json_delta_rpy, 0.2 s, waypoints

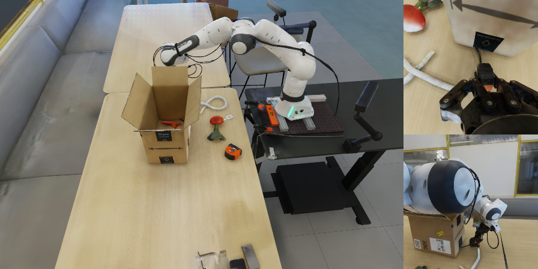R 680 -126 63, -6 53 -84, 99 16 4, 36. Camera 578 1097 1104, -4 -67 -74, -100 6 0

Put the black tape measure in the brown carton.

{"arm": {"position": {"x": 5.6, "y": -70.5, "z": 80.0}, "rotation": {"roll": 0.5, "pitch": 1.2, "yaw": 0.5}, "grip": 0.01}}
